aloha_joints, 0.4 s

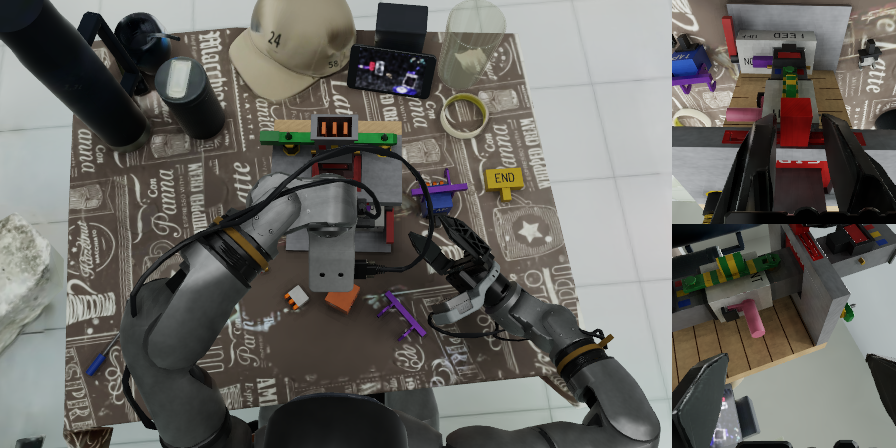R joints -21 -73 45 -3 -24 -34 -44, 290 -114 181, 63 73 26, 2 -35 94, 81. L joints -143 35 -120 23 -33 -45 -74, 294 18 244, 25 -1 -97, 0 100 -1, 24. Camera 103 1 873, 27 2 -96, 1 -100 -2
[-2.492, 0.607, -2.098, 0.395, -0.574, -0.791, -1.288, 0.30, -0.359, -1.276, 0.789, -0.053, -0.420, -0.588, -0.766, 0.99]

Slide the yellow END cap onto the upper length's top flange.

[-2.534, 0.595, -2.107, 0.450, -0.659, -0.838, -1.360, 0.30, -0.682, -1.389, 0.821, 0.432, -1.011, -0.901, -0.736, 1.00]
